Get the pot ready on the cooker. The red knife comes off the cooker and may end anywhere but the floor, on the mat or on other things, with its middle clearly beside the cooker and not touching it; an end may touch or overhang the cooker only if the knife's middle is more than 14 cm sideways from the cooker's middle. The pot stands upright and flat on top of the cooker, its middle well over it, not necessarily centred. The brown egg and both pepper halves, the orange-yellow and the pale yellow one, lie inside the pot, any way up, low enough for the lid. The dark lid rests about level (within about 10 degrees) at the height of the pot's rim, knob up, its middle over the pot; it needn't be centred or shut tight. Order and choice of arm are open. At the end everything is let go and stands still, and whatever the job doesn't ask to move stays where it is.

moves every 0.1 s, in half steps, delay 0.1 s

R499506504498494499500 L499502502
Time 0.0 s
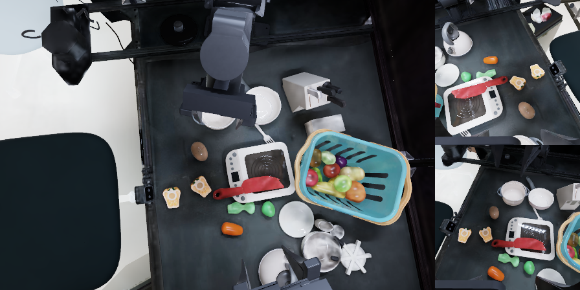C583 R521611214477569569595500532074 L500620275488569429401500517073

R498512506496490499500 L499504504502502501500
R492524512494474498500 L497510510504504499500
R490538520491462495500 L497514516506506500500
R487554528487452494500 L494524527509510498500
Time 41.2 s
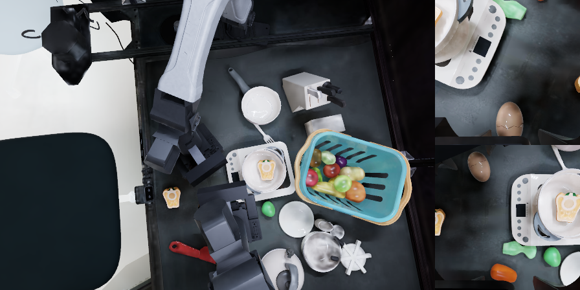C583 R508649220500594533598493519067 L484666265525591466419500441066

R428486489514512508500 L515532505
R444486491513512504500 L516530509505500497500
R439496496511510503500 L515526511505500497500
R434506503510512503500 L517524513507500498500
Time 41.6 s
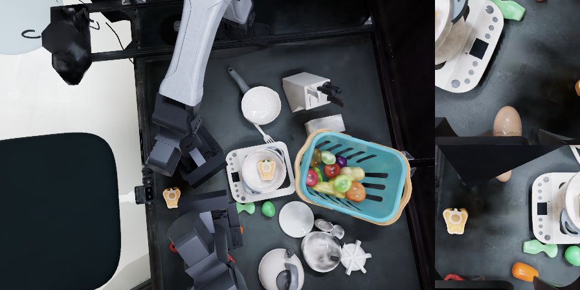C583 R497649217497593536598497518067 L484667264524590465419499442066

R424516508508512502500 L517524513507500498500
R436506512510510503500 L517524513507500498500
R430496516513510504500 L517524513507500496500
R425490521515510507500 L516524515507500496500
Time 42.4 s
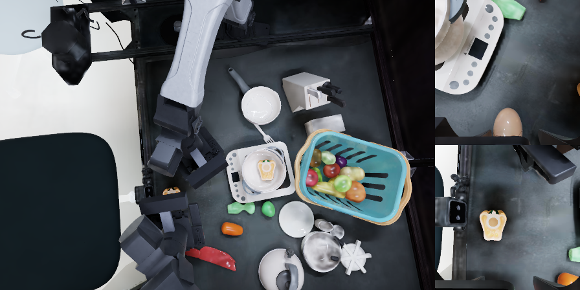C583 R477658215496594535599498517067 L485669264524591465419499442065

R463484520511510503500 L509512511505500497492
R476480516510508501500 L505506506502500499492
R488478511511506499500 L500500500500500500492
R492476512511506499500 L498498499500500500492
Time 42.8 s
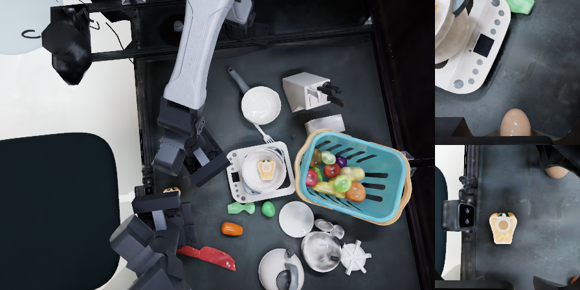C583 R472659216495593535599500515067 L486671266525591468419502441048

R494478513509506498500 L498498499500500500492
R495478511509506498500 L498498499500500500492
R496482507506504500500 L498498499500500500492
R502492501 L498498499500500500495
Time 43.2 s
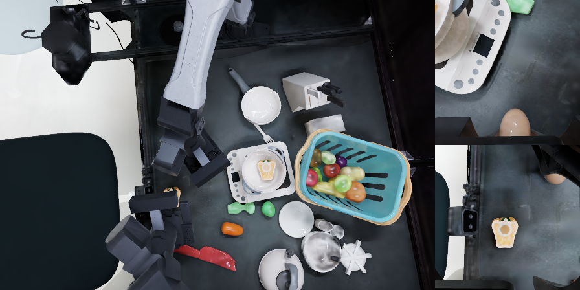C583 R471657218495592539599500514067 L486671266525591468419502441041

R505498497 L498498499500500500492
R505496497 L500498500500500500495
R506498495 L502482499500502500495
R503498497 L505464497500504500506
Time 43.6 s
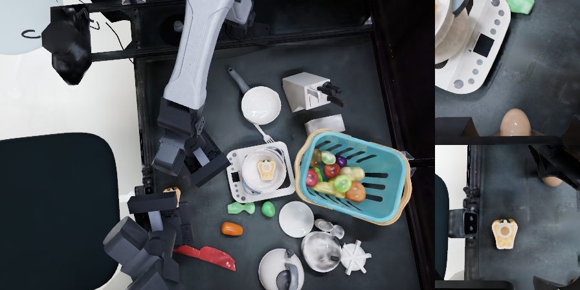C583 R471657218496592540599499513067 L486671266525591468419502441040

L509436497500506500500
L512408493498508501500
L516388490498508501500
R500496500 L526378491495512503500
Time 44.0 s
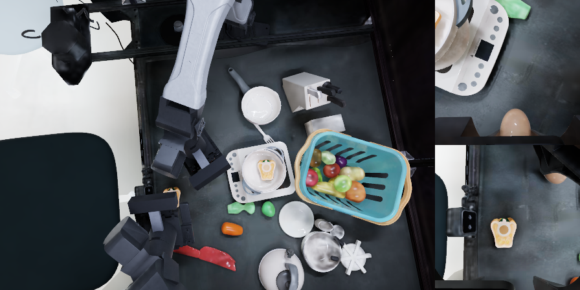C583 R472657218496592539599499513067 L487667265525592469418503443040

L535372496494514505500
L542372500494516505500
L532400505497514503500
L542416500496520505500
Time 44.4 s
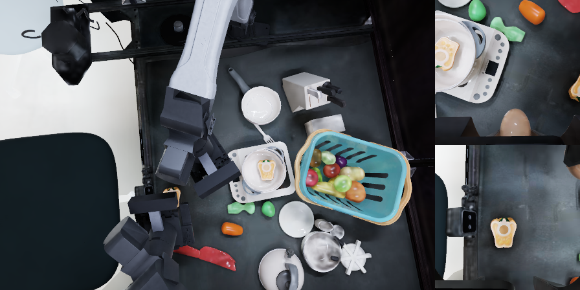C583 R472657218496592539599499513067 L492652261522591466415501448040

L553428497496526507500
L570426490495530509500
L581428481490532512500
L578432476486536512500
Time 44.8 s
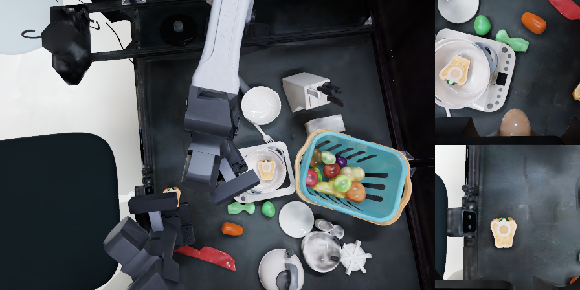C583 R472657218496592539599499513067 L501648259516593466411500455040

L575442475485540514500
L544448478484534512500
L538450470482532511500
L535458469484530510500
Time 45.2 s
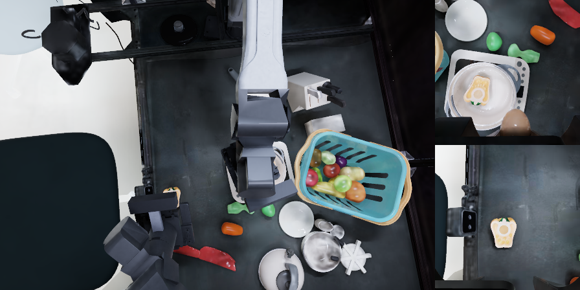C583 R472657218496592539599499513067 L514645258507593465407494465040

L535462467484530510500
L538472470487524509500
L536486479494520506500
L522492484496518505500
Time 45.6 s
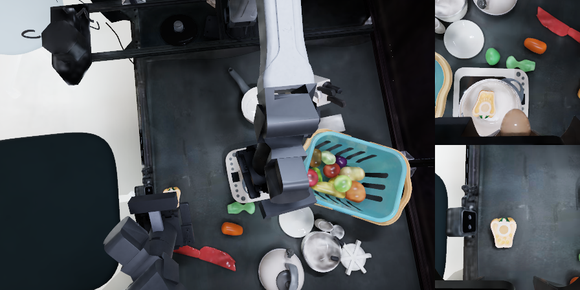C583 R472657218496592539599499513067 L520641254498591459404488476040

L514490488496516505500
L512486493496514505500
L514484496497512503500
L516486494497510503500
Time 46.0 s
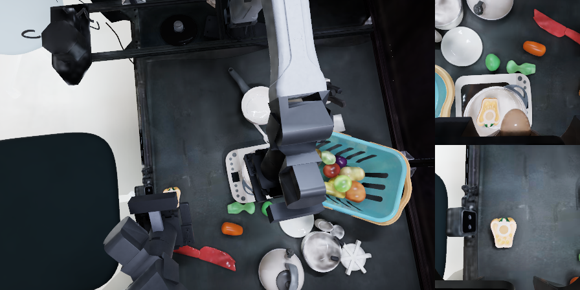C583 R472657218496592539599499513067 L524641251493591458402485484040

L516488496499508504500
L515490498501508504500
L510490501501506502500
L505490504
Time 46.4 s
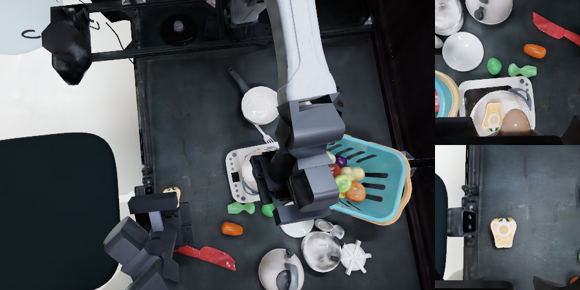C583 R472657218496592539599499513067 L527641250490590458402484487040

L501488504
L499488504
L499488504
L499488502
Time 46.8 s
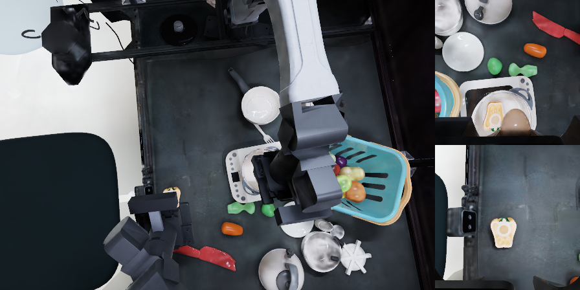C583 R472657218496592539599499513067 L527641250490590458402483489040

L499490502
L499494502
hold
hold
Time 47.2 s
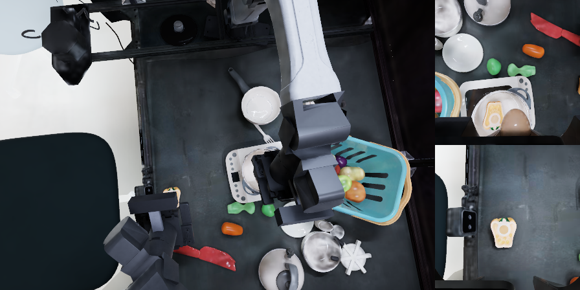C583 R472657218496592539599499513067 L527640250489590458402483489040

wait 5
R494504513 L500506500
R490508526 L501514498
R480518552500498500500 L499532498
R474538572 L497550497
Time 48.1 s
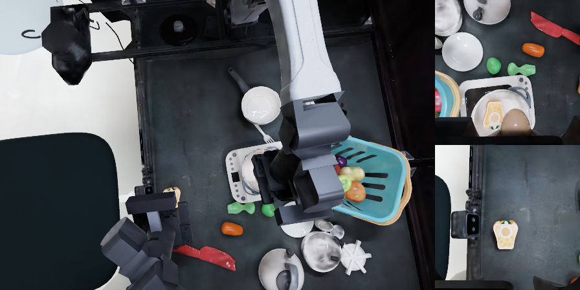C583 R470654219494591541599501513067 L527640250489590458402483489040

R488560561494496492500 L495548496
R504590549488496486500 L495550490
R511598541488496486500 L493554481492500500500
R502594534489496488500 L493556481492500500500
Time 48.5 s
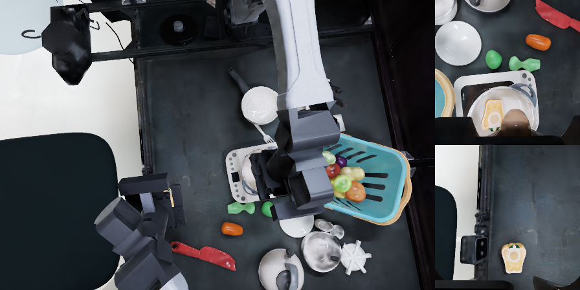C583 R466655229492589544599503513067 L527647252488592462402483488040

R503592524492498491500 L491550483492500500500
R504584516494498494500 L492536479490498499500
R500576513495498494500 L492530479490498499500
R501578511495498494500 L493524483492498500500
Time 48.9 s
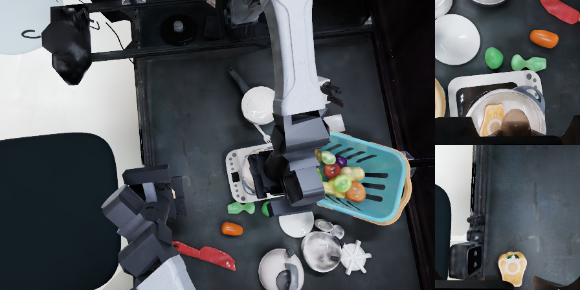C583 R466661232493591542599501514067 L527655252488591461402483489040

R506586506494498494500 L494518486494498498500
R510588503492498491500 L493514488
R510586501492498491500 L493514489
R510576503492500491500 L492514491
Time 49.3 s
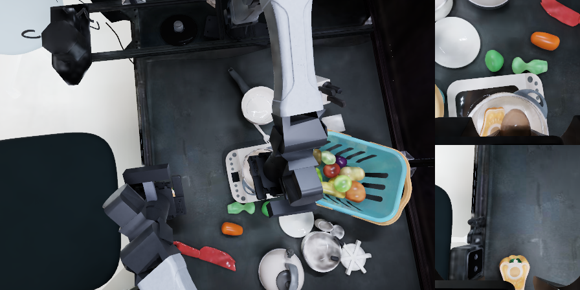C583 R465663233493590543599501514067 L527656251489591459402483489040

R510570503494500494500 L492514493
R510568503492500491500 L492514493498498499514
R510568503492500491500 L493514496500498500507
R510566501492500491500 L494510498
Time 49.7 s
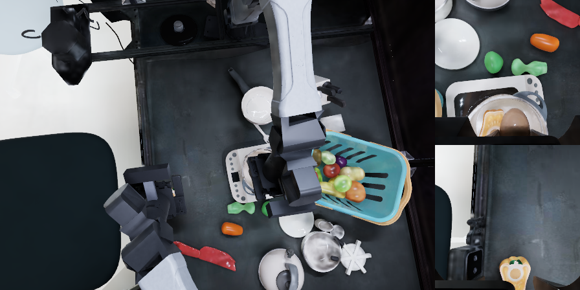C583 R465665233493590542599501514067 L526656250489590458402483489047

R510558501494500494500 L501506498500498500494
R508538500495500496500 L504506501
R504514501 L505504504
R497500503 L505502504
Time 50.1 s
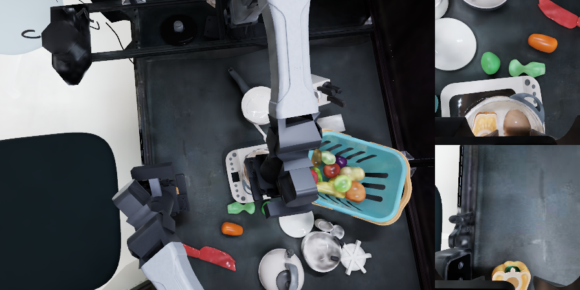C583 R467673233496592539599498514067 L525657250488590458402482489045

R495496503 L504500501
R496496501502498501495
R498496499502498501495
R498496499500498500492
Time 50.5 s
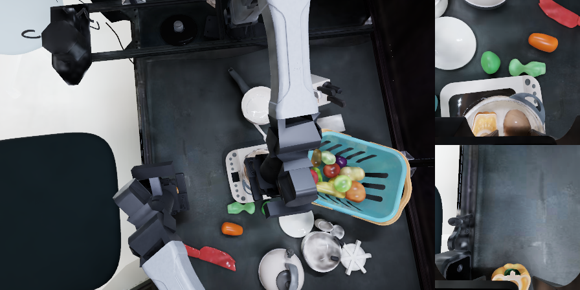C583 R467673234496592539599499514062 L525657250488590458402482489045

R499498498500500500492
R499498496500500500492
R499498496500500500492
R499498496500500500492
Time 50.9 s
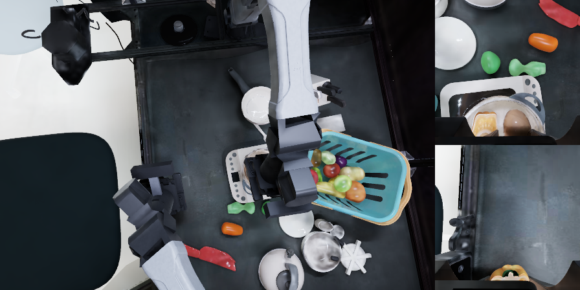C583 R466673234495592540599499515049 L525657250488590458402482489045

R501498498500500500492
R501498498500500500492
R501498498500500500495
R501498496500500500506
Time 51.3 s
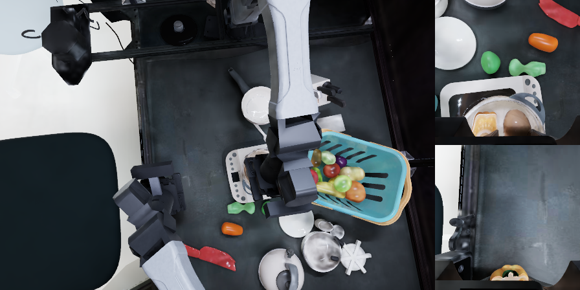C583 R466673234495592540599499515046 L525657250488590458402482489045

L502482501501502496500
L502464501502504492500
L501436504504508487500
L498410506503510482500
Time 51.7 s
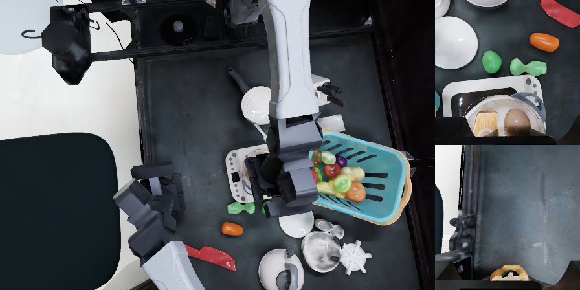C583 R466673234495592540599499515046 L526656250490590458402483488045

L493404510505514483500
L478428544507520485500
L469452576510524488500
L463468602512526489500
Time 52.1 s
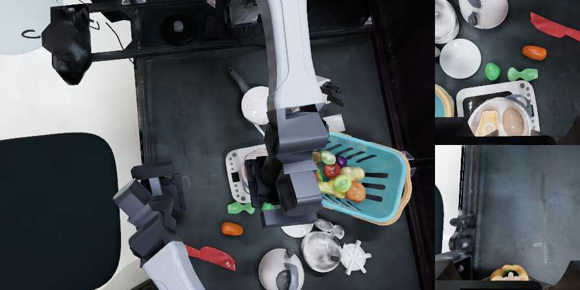C583 R466673234495592540599499515046 L525645249494590458401491494045

L457464608507528492500
L457456600498528491500
L456460595494528492500
L470468566494520494500
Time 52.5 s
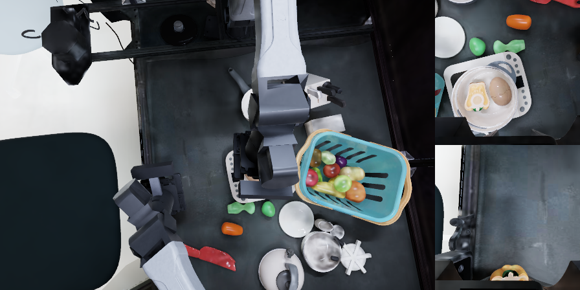C583 R466673234495592540599499515046 L518644264493593464400494505045

L471472562493522496505
L470476564493522496505
L461478580494526494500
L469472555491520495500
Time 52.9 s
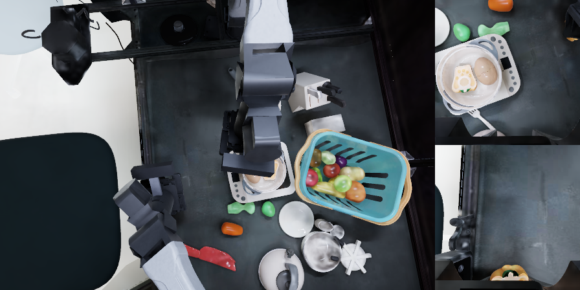C583 R466673234495592540599499515046 L514643273491593466401495513050

R504488499 L469472553490520497500
R508476500 L473480563493520496500
R508464500 L466488584495524496500
R514436502 L459484588493528496500
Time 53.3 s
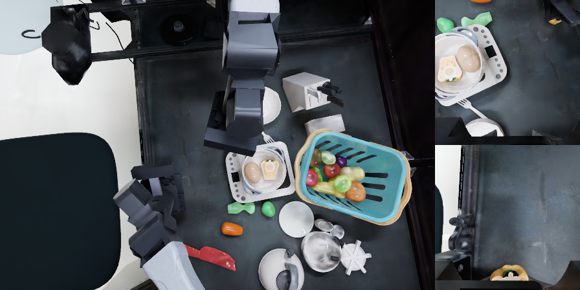C583 R467673233495592539599499515046 L508642284489593466403498524050

R518408510 L461484588493528496500
R517380520505500504500 L464488591495526496500
R508390528510500507500 L479492569497518495500
R516386530510500507500 L481494569499516496500
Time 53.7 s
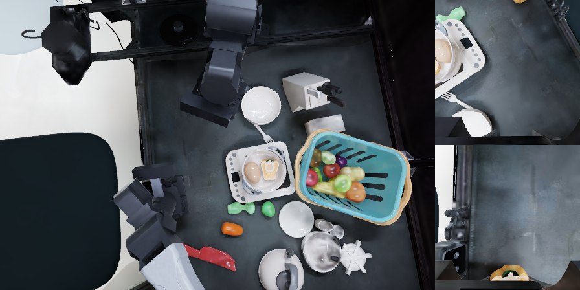C583 R470667232498594535599496514046 L500641296486592464407500537050

R528392525509498505500 L480498573499516496500
R537388524508498502500 L470502591499520496500
R529408521507498504500 L480498573501514498500
R543414524508498502500 L484498574501512498500
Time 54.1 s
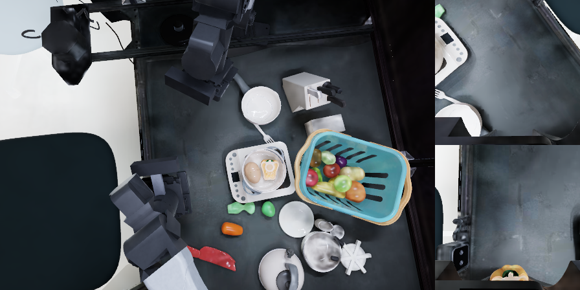C583 R474656235498593537599497513046 L495642306484592465412502547050

R557420526508496502500 L483502576501510498500
R570420530508496502500 L478508594501514496500
R552428528510498503500 L486504575501510498500
R557436532511498503500 L491506572501506496500
